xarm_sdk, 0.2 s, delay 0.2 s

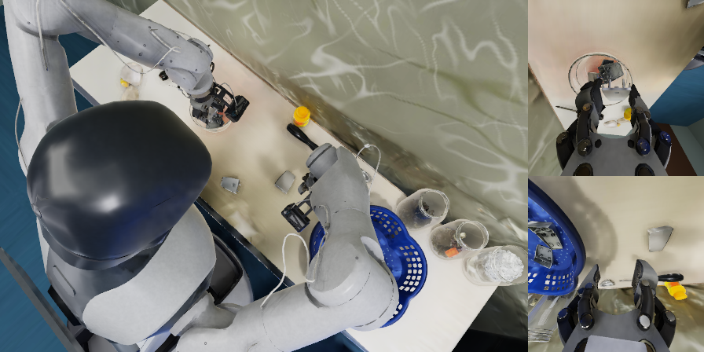R 399 -141 95, -3 1 -100, 1 100 1, 58. L 346 241 104, 2 -7 -100, -95 -31 1, 43. Camera 125 -229 1137, 19 21 -96, 73 -68 0
right.set_servo_cartesian([398.6, -141.3, 95.2, 179.5, -1.8, 179.4])
right.set_gripper_position(411)
left.set_servo_cartesian([345.8, 241.0, 104.2, 179.7, -4.1, -72.0])
left.set_gripper_position(300)

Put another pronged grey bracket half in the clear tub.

right.set_servo_cartesian([390.9, -91.5, 87.2, 179.9, -1.1, 185.6])
right.set_gripper_position(414)
left.set_servo_cartesian([350.8, 264.2, 104.8, 179.9, -4.5, -71.2])
left.set_gripper_position(0)
